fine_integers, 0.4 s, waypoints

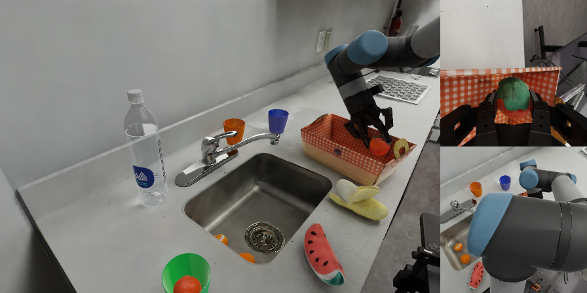R 356 -336 84, -63 11 -77, -77 5 64, 38. Camera 250 454 457, 59 -62 -51, -73 -68 -1
35624,-33596,8358,17640,-19368,-7447,3817

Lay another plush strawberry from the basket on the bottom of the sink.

38238,-33844,14699,17675,-19394,-7345,2
